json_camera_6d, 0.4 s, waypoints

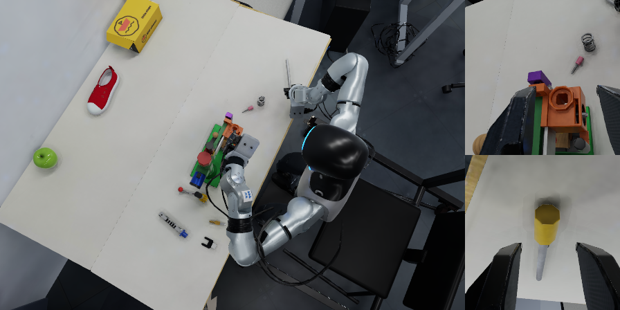R 230 -245 1216, -3 -25 97, -100 7 -1, 34. L 24 -55 931, 15 -72 68, 86 43 27, 39. Camera 1159, 0 -24 -97
{"right": {"position": [0.230, -0.245, 1.216], "rotation": [0.063, 0.965, 0.256, -0.998, 0.068, -0.011], "gripper": 0.034}, "left": {"position": [0.024, -0.055, 0.931], "rotation": [0.481, -0.544, -0.687, 0.864, 0.428, 0.266], "gripper": 0.039}}

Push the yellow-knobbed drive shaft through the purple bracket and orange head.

{"right": {"position": [0.232, -0.252, 1.243], "rotation": [0.053, 0.965, 0.259, -0.998, 0.056, -0.006], "gripper": 0.034}, "left": {"position": [0.024, -0.055, 0.931], "rotation": [0.481, -0.545, -0.687, 0.864, 0.429, 0.264], "gripper": 0.040}}
